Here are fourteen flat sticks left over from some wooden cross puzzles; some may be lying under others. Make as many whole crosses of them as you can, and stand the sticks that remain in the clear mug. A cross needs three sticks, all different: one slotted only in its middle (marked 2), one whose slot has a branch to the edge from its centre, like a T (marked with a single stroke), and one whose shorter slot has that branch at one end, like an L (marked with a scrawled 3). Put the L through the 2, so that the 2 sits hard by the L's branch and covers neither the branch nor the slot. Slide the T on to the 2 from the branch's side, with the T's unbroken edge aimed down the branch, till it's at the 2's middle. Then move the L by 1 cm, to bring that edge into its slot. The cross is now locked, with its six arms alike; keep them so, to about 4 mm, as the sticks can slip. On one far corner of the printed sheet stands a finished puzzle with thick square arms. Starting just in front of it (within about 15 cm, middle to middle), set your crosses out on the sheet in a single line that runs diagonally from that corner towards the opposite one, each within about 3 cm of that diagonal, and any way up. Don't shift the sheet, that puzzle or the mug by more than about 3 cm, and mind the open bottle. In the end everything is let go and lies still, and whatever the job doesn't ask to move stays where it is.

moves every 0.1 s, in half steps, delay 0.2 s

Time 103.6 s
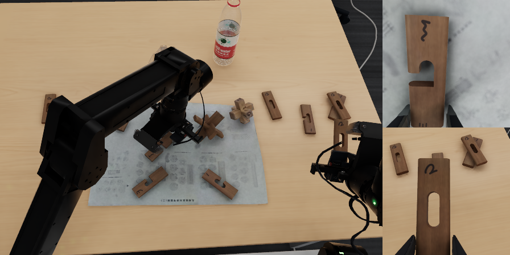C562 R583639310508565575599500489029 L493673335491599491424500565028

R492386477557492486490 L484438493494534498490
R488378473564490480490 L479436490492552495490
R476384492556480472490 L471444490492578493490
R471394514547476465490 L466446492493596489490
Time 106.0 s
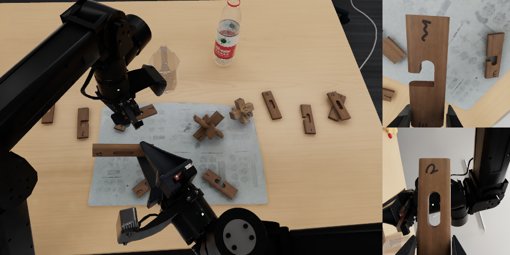C562 R484608296437496578520403512028 L466642329500600491548492412028

R461554517501498482490 L469470480503614490490
R468534526501498490490 L471472480503614488490
R480514527 L471472478505614488490
R486504521 L471472478505614490490
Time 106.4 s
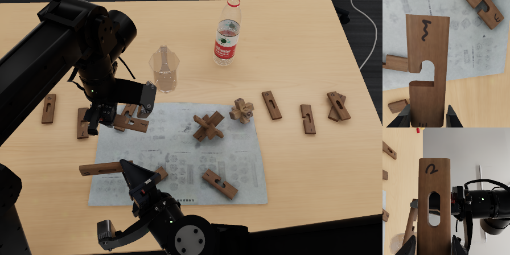C562 R475623297437507577502401510028 L461639328500600493480493402028

R493496512 L477474480505602490490
R498496504 L479478481503592492490
L485482481502566494490
L487484483502546496490
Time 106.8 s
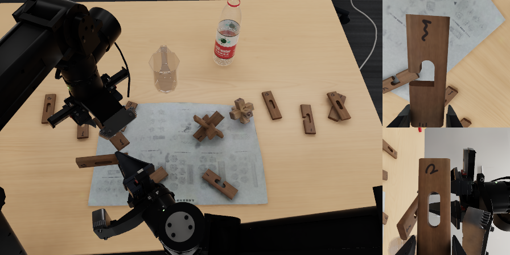C562 R472624301436507577501401510028 L456635326502600494420498440028

L493486487500524496490
L495488490500510498490
L497490490
L497490492
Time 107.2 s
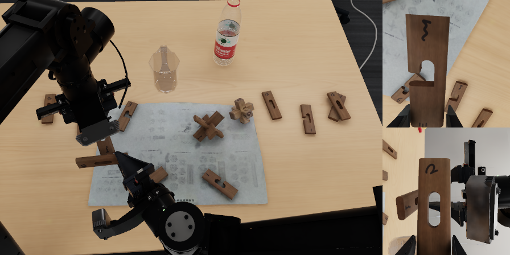C562 R472624301436507577501401510028 L455635325503600495410500457028

L497490492
L497490492
L497492492
L498494496
hold
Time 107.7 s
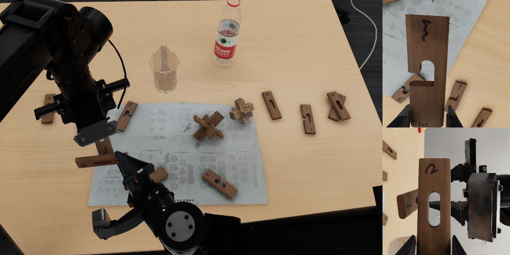C562 R472624301436507577501401510028 L455634324503600495410500457028

hold
hold
hold
R496518504498502498490
